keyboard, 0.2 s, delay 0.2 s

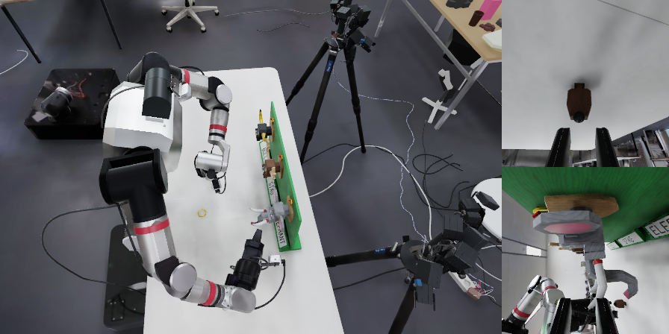R 21 1087 454, 29 3 96, -3 100 -2, 22. L -201 1193 821, -20 87 45, -92 -1 -39, 22. Camera 1285, 0 82 57, 100 0 0

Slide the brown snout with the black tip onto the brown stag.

L> z4
